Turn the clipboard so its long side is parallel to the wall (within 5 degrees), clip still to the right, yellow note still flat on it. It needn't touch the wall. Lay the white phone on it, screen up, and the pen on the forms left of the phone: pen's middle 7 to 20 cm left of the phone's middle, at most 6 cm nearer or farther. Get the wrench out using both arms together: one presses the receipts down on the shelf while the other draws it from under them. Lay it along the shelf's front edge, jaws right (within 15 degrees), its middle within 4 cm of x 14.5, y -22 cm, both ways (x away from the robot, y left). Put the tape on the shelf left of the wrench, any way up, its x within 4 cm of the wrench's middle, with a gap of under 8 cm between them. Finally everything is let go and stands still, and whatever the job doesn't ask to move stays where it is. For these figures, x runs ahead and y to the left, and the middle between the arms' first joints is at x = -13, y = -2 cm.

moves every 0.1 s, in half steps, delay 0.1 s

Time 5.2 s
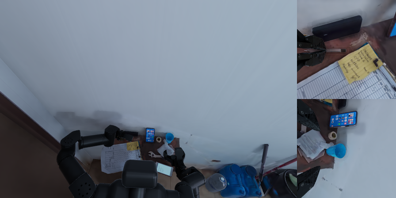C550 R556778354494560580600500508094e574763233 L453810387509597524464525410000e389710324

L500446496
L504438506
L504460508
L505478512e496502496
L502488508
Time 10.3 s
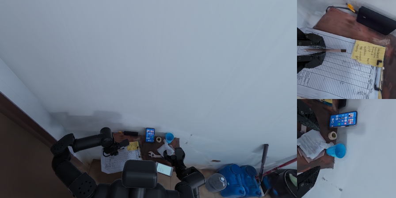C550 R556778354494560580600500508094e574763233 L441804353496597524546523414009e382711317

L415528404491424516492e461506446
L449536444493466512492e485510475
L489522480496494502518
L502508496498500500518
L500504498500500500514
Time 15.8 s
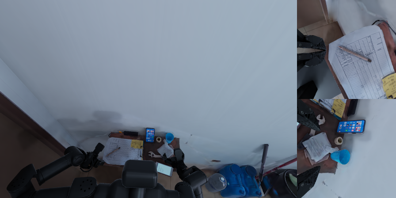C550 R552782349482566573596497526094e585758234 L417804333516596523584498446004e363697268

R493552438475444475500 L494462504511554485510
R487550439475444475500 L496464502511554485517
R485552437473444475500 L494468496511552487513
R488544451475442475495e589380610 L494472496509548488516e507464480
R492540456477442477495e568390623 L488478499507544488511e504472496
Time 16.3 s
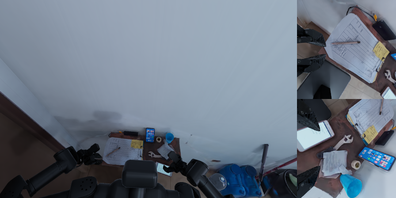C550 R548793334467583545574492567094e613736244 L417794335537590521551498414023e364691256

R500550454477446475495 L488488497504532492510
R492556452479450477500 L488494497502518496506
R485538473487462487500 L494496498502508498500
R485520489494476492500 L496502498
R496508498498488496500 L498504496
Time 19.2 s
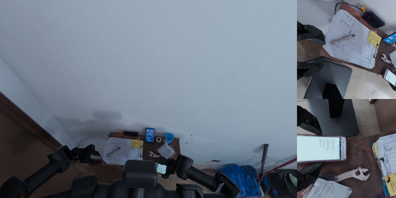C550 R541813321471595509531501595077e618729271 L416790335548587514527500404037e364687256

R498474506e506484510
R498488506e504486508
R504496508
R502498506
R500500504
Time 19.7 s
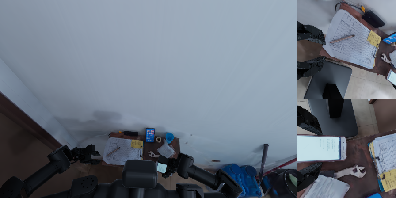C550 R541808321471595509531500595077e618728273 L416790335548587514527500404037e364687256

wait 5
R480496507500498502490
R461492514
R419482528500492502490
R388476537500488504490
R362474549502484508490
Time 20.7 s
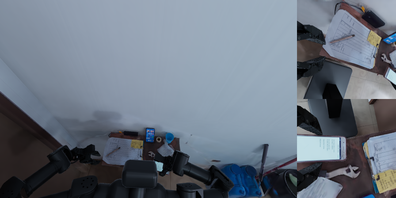C550 R531807325471595507528501596077e611735283 L416790335548587514527500404037e364687256

R366478556504486506490
R371484562506486504490
R368490556504486502490e395490605
R366496546500486502490e390484593
R366496548502486504490
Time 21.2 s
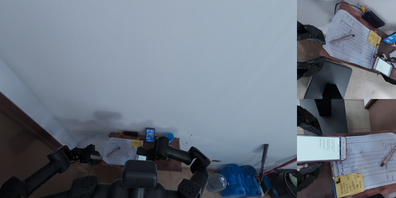C550 R498805337467594505517501599077e587737311 L416790335548587514527500404037e364687256

R368498544502486504490
R370502540500484502490
R403524531500488500490e418462544
R435544521502494500490e443478523
R476544511
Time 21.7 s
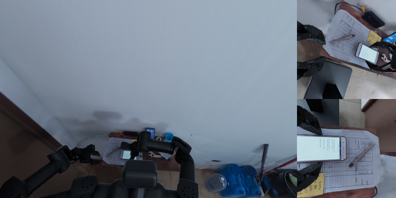C550 R469808347464593502506500600077e563731326 L416790335548587514527500404037e364687256

R492532500
R500516496498500500514
R500508494498500500513
R498502496498500500511
R500502496498500500506e500492504
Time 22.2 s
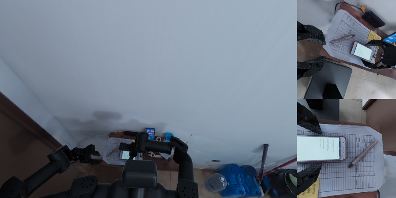C550 R467813348464593503506500600083e560731326 L416790335548587514527500404037e364687256

R500502496e502492504
R504502502
hold
hold
hold
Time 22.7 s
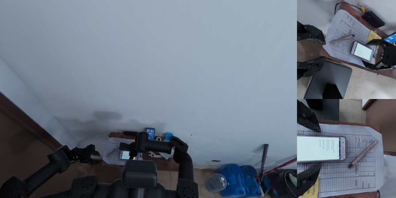C550 R467814348464593502506500600089e560730327 L416790335548587514527500404037e364687256

hold
hold
hold
R502478500
R506458500
R540442508502504504494 L520502503500502500500
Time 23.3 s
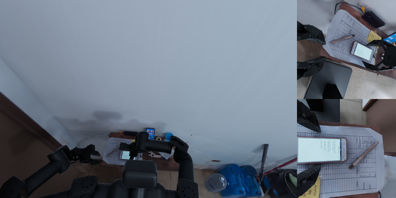C550 R468812347465594501506501600089e563729326 L416790335548587514527500404037e364688257

R577440512504510508494 L538502506500504500500
R615462521504516508486 L581502510500510498500
R631484520502516510488e642472451 L607504515500512498500
R641496517500518510483e645468433 L629502518502516496500
R649496517502520508488 L633502520502516496500
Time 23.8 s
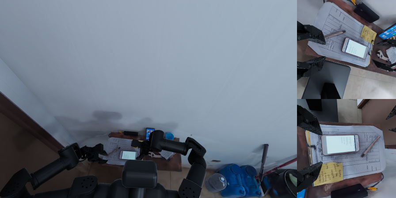C550 R490802350458590507516500599076e586724319 L432792337549587511522499402037e363693267

R645496515502520508484 L635502518502514496500
R645498513502518508488 L635502518502516496500
R645500513502518508483 L635502518502516496500
R647500511500520508488 L633502520502514496500
R645502511500520508482 L631502520500514498500e567584611
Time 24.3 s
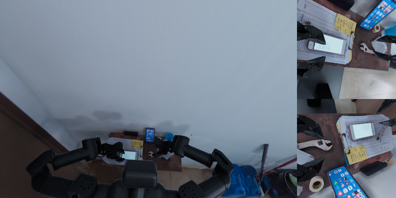C550 R524799355451586517531499595054e614715296 L465794341552585505510500401037e369708294

R647506511500520508487e545472398 L631502520500514498500e581588604
R610538507500514504490e523496435 L639504515500514494500
R572570503498508500500 L633506516500514496500
R526564491 L629510518500514498500
R508546492 L629516518500514498500
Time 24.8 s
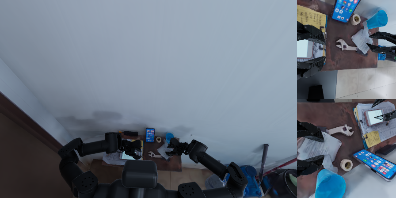C550 R550805359449583524541499591038e622711279 L495795345553585499499500400037e388724318

R496526496 L617530515500508498500e606552543
R498522496 L605542509e599554523
R498512496 L574542497
R500508496 L544532498
R500508494 L518518503
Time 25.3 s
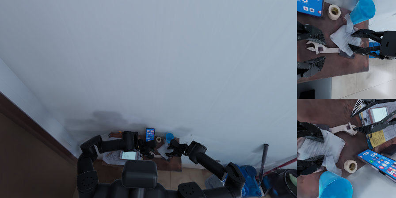C550 R551811358449583523541500591038e621714280 L522803348554584496493500400037e413736328

R500508494 L508506500
R500508494
R500508494
R500506494
R500506494
R500506494
R500506494
R500506494
R500506494
R500506494
R500506494
R500506494
R500506494 L506514500
R500506494 L514526499
R500506494 L518536495
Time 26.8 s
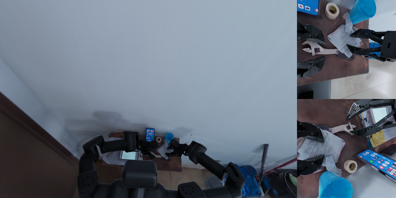C550 R551811358449583523541500591038e621714280 L526806349554584496493500400037e416737329

R500506494 L522538495500498500500
R500506494 L516532495
R500506494 L512524493
R500506494 L506512500500500500463
R500506494 L502504500500500500463
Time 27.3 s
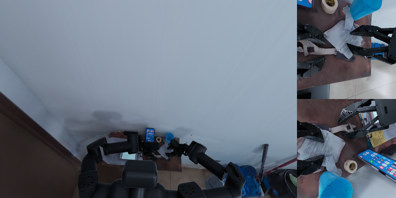C550 R551811358449583523541500591038e621714280 L530813348555584497494500400032e420741328

R500506494 L500500500500500500473
R500506494 L498500500500500500479
R500506494 L498500500500500500479
R500506494 L498500500500500500478
R500506494 L489500482
R500506494 L480498465
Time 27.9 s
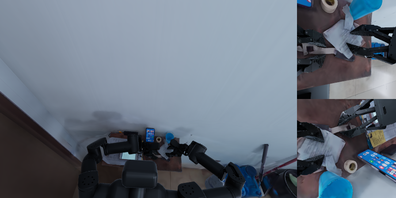C550 R550811358449583523541500591038e621714280 L530814348555584497494500400022e419741327

R502506496 L476498449
R504506496 L473502441
R506506496 L475504441
R506506496 L477504443
R506504498 L486504467498502500520
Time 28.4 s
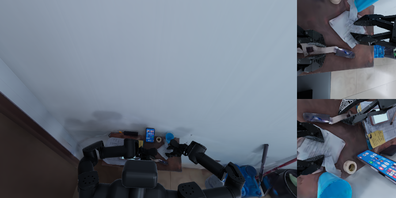C550 R550811358448583523541500591038e621714280 L525813339555584498495501400021e413743323

R504504498 L493506484498502502520e497512488
R502492504 L496504494498500502517e502510492
R499480512 L504498494498500498507
R499480512 L502498498
R493484512
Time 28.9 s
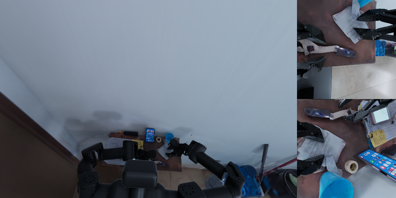C550 R551811358450584522541501591038e621714280 L523814334555584497494500400038e412745321

R490486510
R490486508
R490486508
R490486510
R492488508
R494492504
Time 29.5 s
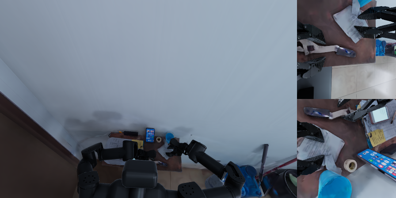C550 R551810359450583522541500591038e621714281 L522814334555584496494500400039e411745321

R496496502
hold
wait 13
R498480498 L490480500
R496458496 L480460501
R475458473497488482500 L444440511502494500500
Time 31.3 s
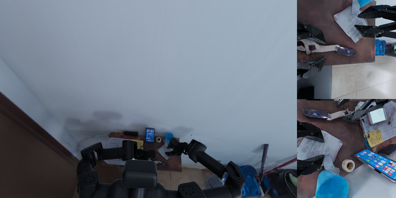C550 R550807359449583522541501591038e621713282 L521811334554584496494499400039e408744320

R454468448494474464500 L411432514502490498500
R417474434494462456500 L381448520502484496500
R409484428494458452500 L369466518502480496500
R405488428494456456500 L361476515500480496500
R413492436494458458500 L362476512500480496500
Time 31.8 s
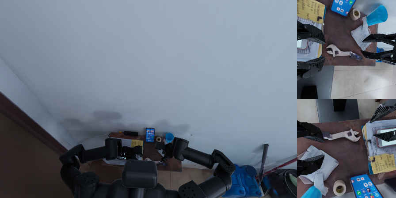C550 R538802343480598506518498598038e612714299 L495798338558582504506501400039e386731309

R438506457495468468500 L357478515500478498500e403400388
R463514486497478478500 L358478513500478498500e423382392
R494510504499490488500 L356484511500478498500
R500504506502496496500 L354490509498478498500
R506502504 L350496511498478500500
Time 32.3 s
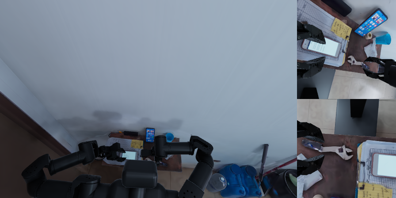C550 R527804335499600499498501600038e591713321 L465791342560578515522501402039e365705285

Re494472510 L348500507498478500500
Re495464512 L354502507498478498500
R506496510 L358502507498478498500e515426477
L394504505498484500500e512452491
R498502496 L426510497496490502500
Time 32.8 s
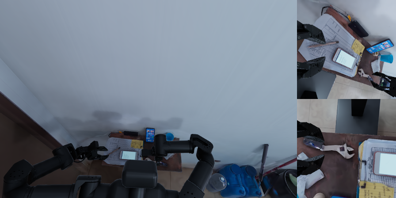C550 R528804336500600500498500600038e591709322 L430788346560576526539501408039e365678271

Re494468508 L468504498498494500500
Re494470508 L486504499
R504496508
hold
R496502498
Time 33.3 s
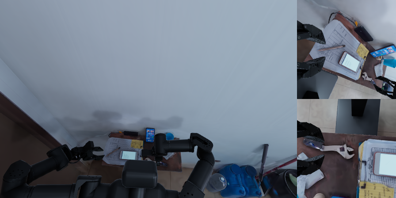C550 R528804336500600500497500600038e590706323 L421788346558577528543500410039e366675271

hold
hold
hold
hold
hold
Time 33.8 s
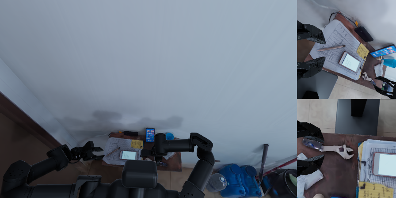C550 R528804335500600500498500600038e590705323 L421789345558577528543500410039e366675271

hold
R500514500
R500528500
R502538496
R502542496e486498509
R500534496e486488511
R506522502
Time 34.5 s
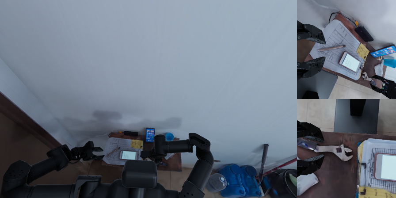C550 R527811335499600500498500600038e589706324 L421789345558577528543500410039e366675271

R502510502500500498462
R502504500500500500462
R500500498500500500471
R500500498500500500482
R500502498500500500482
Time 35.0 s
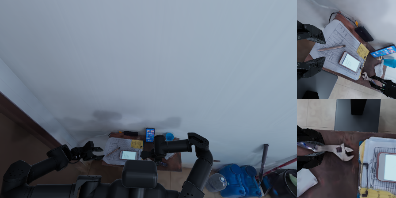C550 R527813336500600500498500600018e588705325 L421789345558577528543500410039e366675271

R500502498500500500482
R500484498
R500468498
R498456506e500456504
R498456510e498448506
R501472512
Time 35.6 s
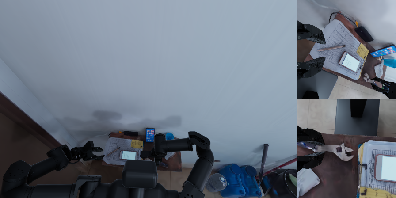C550 R528808334500600499498501600018e588702325 L421789345558577528543500410039e366675271

R500488508
R500498502
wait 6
R502498500500514500490
R506498498500526500490
R510498496500548500490
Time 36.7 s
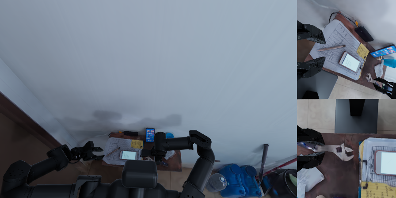C550 R528805335500600500504500600018e589699325 L421789345558577528543500410039e366675271

R516498493498566500490e523510485
R520500493498578502490e535498478
R530498501502582498490
R532498496500582498490
R530500493498580498490
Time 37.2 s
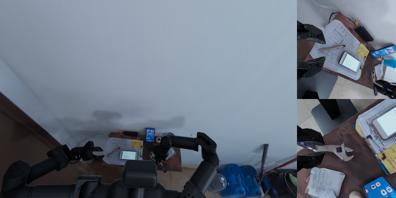C550 R531804333499600500563500577018e597702319 L421789345558577528543500410039e366675271

R528500491498580500490
R525500485498580500490e557530437
R527500481498582500490e555534433
R523502479498582502490
R527502477496580500490
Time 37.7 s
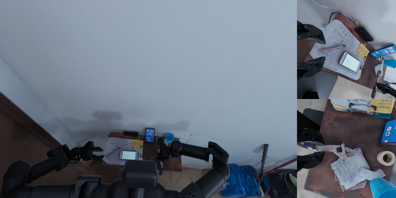C550 R538803333500600501599500512018e610706305 L421789345558577528543500410039e366675271

R529500477496578500490
R529502477498578500490
R527502477498580500490
R523504477498580502490
R521506479498578502490
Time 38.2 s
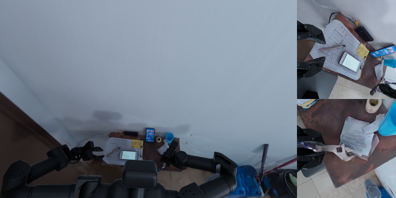C550 R544803330501600501585500447018e617710293 L421789345558577528543500410039e366675271

R517510477496576502490
R513514481498576502490
R503528484498562502490e482552503
R495542484498546502490e478562501
R493540486496524502490
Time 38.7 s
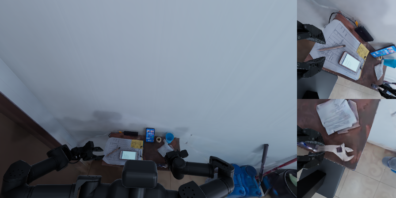C550 R550807328501600501526501403018e616718291 L421789345558577528543500410039e366675271

R491532488496506502490
R496516498500500500516
R498508496498500500515
R498504496498500500514
R498504496498500500506
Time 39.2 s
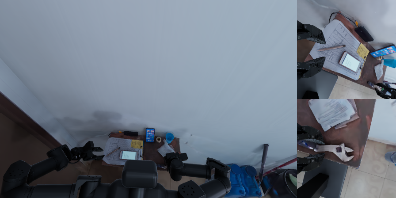C550 R550812327500600500520500402027e614723291 L421789345558577528543500410039e366675271

R498502496
R500502496
hold
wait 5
R500478500
R500454500
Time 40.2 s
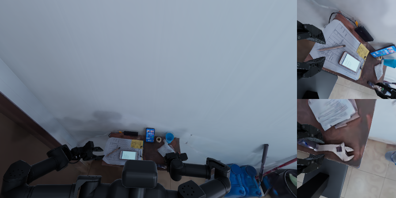C550 R549812326500600500520500402032e614723291 L421789345558577528543500410039e366675271

R492430540506502502500
R483420575510502502500
R469444614516502501500
R462476638518504501500
R459490640516504503495
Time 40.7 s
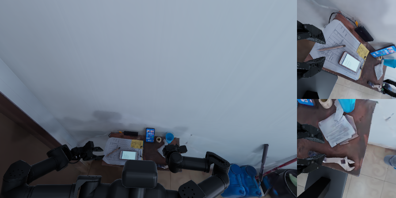C550 R546799341499600505518505402032e611719299 L421789345558577528543500410039e366675271

R459490640516504503495
R462496634514504503494
R464502630514502503500e444526543
R478510593508502502500e455526528
R487522555
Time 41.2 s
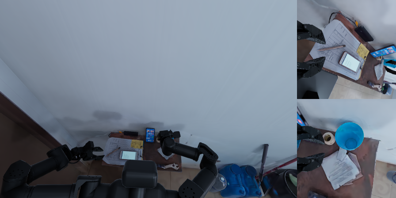C550 R537798372497599517515517403027e599723311 L421789345558577528543500410039e366675271

R493514524
R496502510
hold
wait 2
R500514502
R502528504502504500500
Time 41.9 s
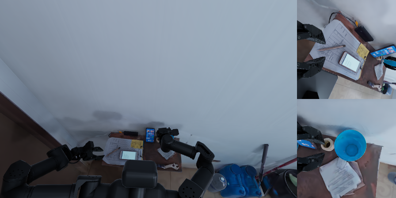C550 R535801379497599517514517403026e595725314 L421789345558577528543500410039e366675271

R502538500
R500538500
R500532500
R500528500
R500518500500498498473
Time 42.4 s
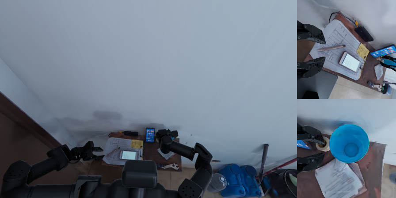C550 R536808380497598518513518402026e593729313 L421789345558577528543500410039e366675271

R500508498500498498473
R500502498500500500481e498510494
R502500500500500500489e500510494
R500504498498500500489
R500502500500500500489
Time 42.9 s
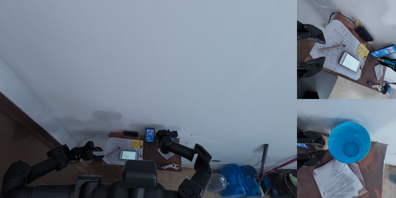C550 R535810380498598517513517402011e593730312 L421789345558577528543500410039e366675271

R500484492
R501466484
R503458486
R503458488
R502476494
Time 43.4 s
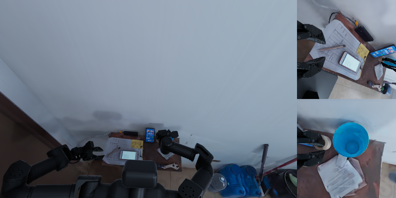C550 R535804377497599517513517402011e595729312 L421789345558577528543500410039e366675271

R502492500
hold
hold
R493498480500494500490
R484498459498488498490
R468502419496478498490
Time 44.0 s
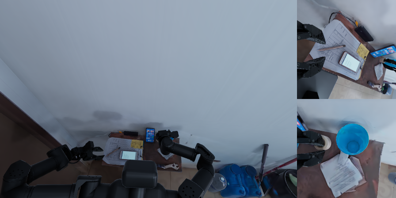C550 R535801375497598518515518403011e596727312 L421789345558577528543500410039e366675271

R455500396498468500490
R448500378498464500490
R448500372496464498490e508490500
R446502370494460498490e498488508
R446498378498458498490
